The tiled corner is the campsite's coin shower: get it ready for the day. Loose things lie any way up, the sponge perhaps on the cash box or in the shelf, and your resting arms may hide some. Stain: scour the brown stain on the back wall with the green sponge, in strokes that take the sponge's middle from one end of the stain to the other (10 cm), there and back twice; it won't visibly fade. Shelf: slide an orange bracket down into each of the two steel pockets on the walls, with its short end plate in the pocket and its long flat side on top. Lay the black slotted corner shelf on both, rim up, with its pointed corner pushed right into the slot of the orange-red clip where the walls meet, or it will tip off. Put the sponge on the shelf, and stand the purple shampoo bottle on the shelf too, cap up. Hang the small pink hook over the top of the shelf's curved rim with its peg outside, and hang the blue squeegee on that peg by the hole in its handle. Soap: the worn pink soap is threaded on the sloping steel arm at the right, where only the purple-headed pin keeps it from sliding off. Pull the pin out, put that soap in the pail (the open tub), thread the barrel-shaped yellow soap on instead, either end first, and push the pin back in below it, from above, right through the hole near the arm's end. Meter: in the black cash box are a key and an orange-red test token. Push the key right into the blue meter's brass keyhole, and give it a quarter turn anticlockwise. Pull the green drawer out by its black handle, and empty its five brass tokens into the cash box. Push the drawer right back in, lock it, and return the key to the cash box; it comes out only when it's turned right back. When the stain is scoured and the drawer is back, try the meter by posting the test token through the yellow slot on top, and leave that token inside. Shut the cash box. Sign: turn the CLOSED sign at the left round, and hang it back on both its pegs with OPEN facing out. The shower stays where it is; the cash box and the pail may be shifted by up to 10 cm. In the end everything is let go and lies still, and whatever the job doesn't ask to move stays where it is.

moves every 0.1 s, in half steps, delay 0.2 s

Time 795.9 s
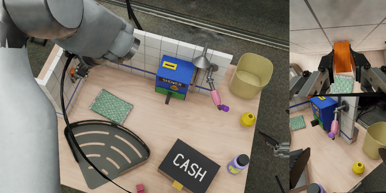C564 R580686319448550569580499560101e633657177 L444713368453587515531500595022e460571314

L510516497
L510518497
L510518499
L510516499
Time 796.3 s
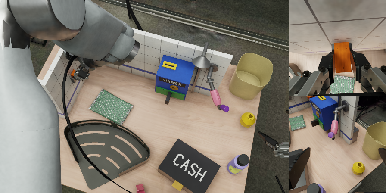C564 R580686319448550569580499560101e633657177 L444716368453587515532500595022e461573315

L510512497
L500500500500500500490
hold
hold
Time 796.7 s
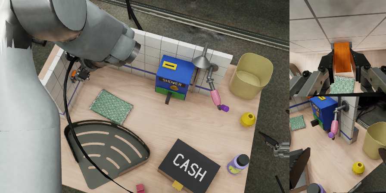C564 R580686319448550569580499560101e633657177 L444717368453587515531500595022e461574316

hold
hold
L502502500500500500514
L502502500500500500512
L504502500500500500509
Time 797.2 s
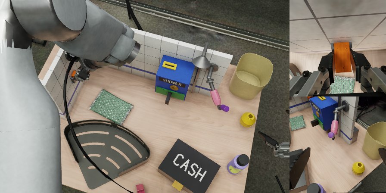C564 R580686319448550569580499560101e633657177 L444717368453587515531500595022e461574316

L504502500
L504502500
L504502500
L504502500
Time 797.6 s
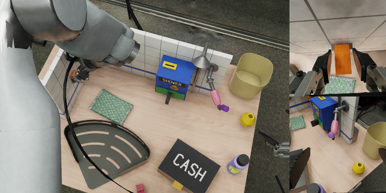C564 R580686319448550569580499560101e633657177 L444717368453587515531500595032e461573315

L520476496
L533448490
L567456470498498480540
L591480449495496460540
L599520430494494444540
L602550424492494434538e385506481
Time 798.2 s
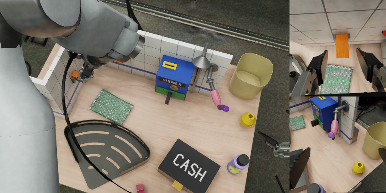C564 R580686319448550569580499560101e633657177 L453710363463592513529498596062e454568311

L596554422492486432527e379528482
L589544433493480436514
L583530450495472438500
L578520461495466442500
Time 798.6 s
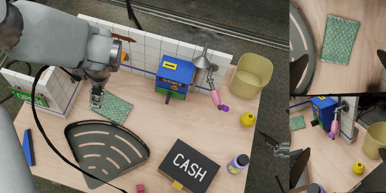C564 R580686319448550569580499560101e633657177 L470719351502600509519491598099e434569307

L568510476494458446500
L559502487494452450500
L544498501495448458500
L534498502494446462500
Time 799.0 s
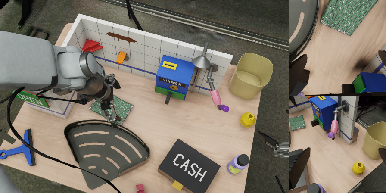C564 R580686319448550569580499560101e633657177 L484723346542590515482492598100e410583300

L521498512492442469500
L512498517491440473500
L507496521491440477500e463550472
L498500520490438479500e471544477
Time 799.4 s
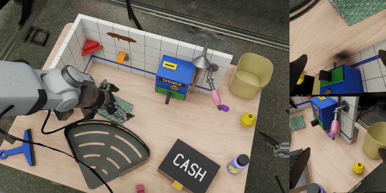C564 R580686319448550569580499560101e633657177 L487723349551580532441506581100e399594293

L494502519486438484500
L490506517484440488500
L486508518483440492500
L481512512479438494500
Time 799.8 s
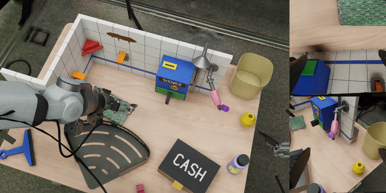C564 R580686319448550569580499560101e633657177 L484724353543578545415518549100e395600290

L485510512479440494500e512520519
L483512510477442497500e514520520
L485510510473442497500
L487508512473442497500
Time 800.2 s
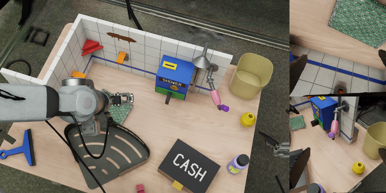C564 R580686319448550569580499560101e633657177 L478728354523585547403525501100e397603294

L491506509471444497500
L493506505468446498500
L495502507466446498500
L495504505465446496500
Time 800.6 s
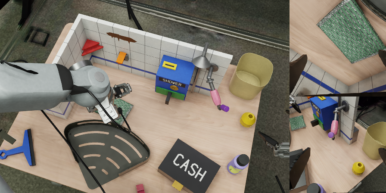C564 R580686319448550569580499560101e633657177 L473731353505596529416519450100e403605300

L495504505465446496500e523526522
L494506501464444498500e523530522
L501502508482468498500
L504498514498492498500
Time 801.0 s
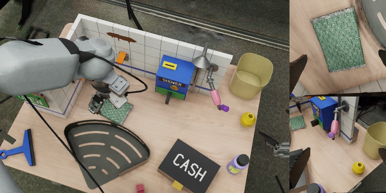C564 R580686319448550569580499560101e633657177 L471733351500600501443501418100e408608305

L506498503
L508498501
L508498501
L508498501
L508498501
L508496501
L508496501
L506498501
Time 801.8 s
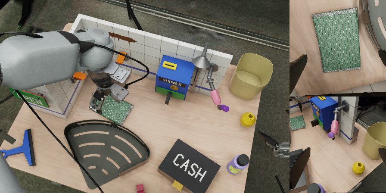C564 R580686319448550569580499560101e633657177 L470733352500600500446500416100e409610306

L506498501
L504498502
L504498502
L504498502
L506498499
L506498499
L504498500
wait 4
L499530506500494500500
L497558510500488500500
L493562507498490502500
L495552505498494502500
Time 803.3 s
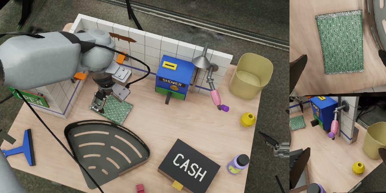C564 R580686319448550569580499560101e633657177 L471736353501600500449501414100e410611307

L498544504
L496542500
L498524500
L498508500
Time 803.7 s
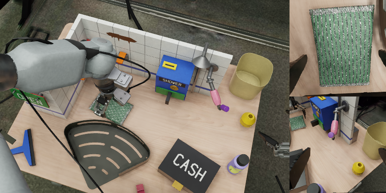C564 R580686319448550569580499560101e633657177 L471746354500600500452500412100e414616309

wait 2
L500502502
L500504502
L500506500
L500506498
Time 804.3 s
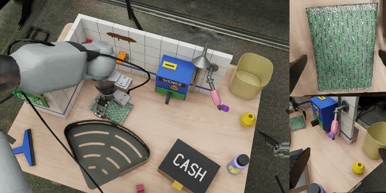C564 R580686319448550569580499560101e633657177 L471749354500600500452500412100e415617310

L500506500
L500506500
L500506500
L500506500
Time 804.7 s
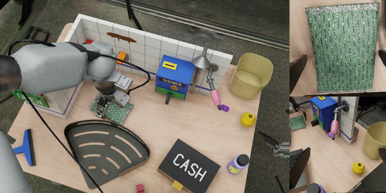C564 R580686319448550569580499560101e633657177 L471749354500600500452500412100e415617310

L500506500
L500500500
hold
hold
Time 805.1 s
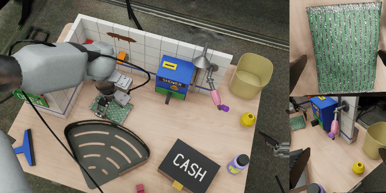C564 R580686319448550569580499560101e633657177 L471750354500600500452500412101e415618310

hold
L500500500500500500495
L500500500500500500495
L500498500500500500494
L500498498500500500494
L498498498500500500494
L498498498500500500494
